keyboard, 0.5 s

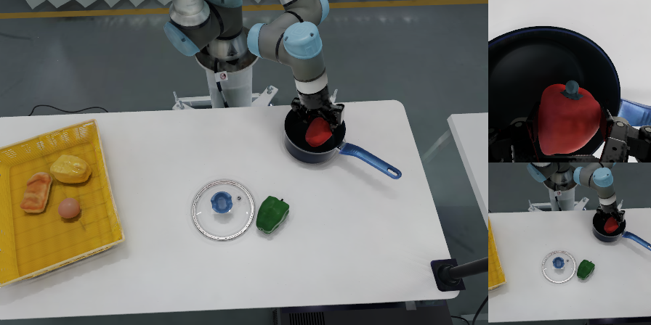R 206 808 510, 31 94 -16, 83 -35 -44, 63. Camera 895, -1 90 44, 100 1 0

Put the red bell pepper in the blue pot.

> d9 f30 s5 x34
